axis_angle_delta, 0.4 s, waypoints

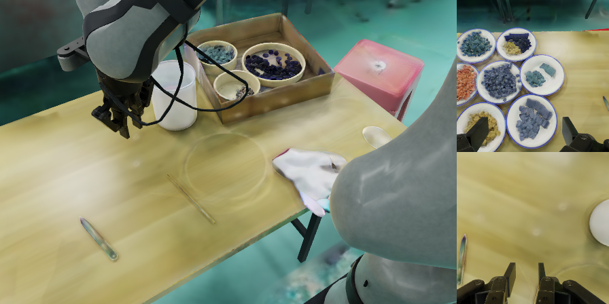R 505 -123 152, 4 4 -100, 39 -92 -2, 31. L 348 361 404, 48 -1 -87, -1 -100 1, 88. Camera -43 -1 702, 54 -35 -76, -54 -84 1

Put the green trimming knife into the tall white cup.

right position: -11.3 11.1 -5.6; rotation: 0.21 -0.88 -0.43 18.3; gripper: 3.1
